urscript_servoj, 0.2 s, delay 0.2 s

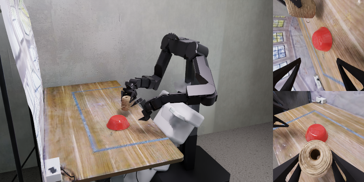R joints -22 3 32 -89 -18 12 50, 478 57 126, 58 59 -56, 72 -70 0, 65. L joints 25 -53 -38 92 -47 -25 23, 478 267 123, 59 -59 -55, -39 39 -83, 98. Camera 996 1682 824, -33 -88 -34, -94 35 0
servoj([-0.3764, 0.0588, 0.5627, -1.5590, -0.3116, 0.2067, 0.8696]) # right
rq_move(90) # right
servoj([0.4324, -0.9177, -0.6692, 1.5980, -0.8140, -0.4380, 0.4088]) # left
rq_move(5) # left

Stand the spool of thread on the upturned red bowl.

servoj([-0.4999, -0.0492, 0.5705, -1.4168, -0.2882, 0.1830, 0.8577]) # right
rq_move(193) # right
rq_move(2) # left
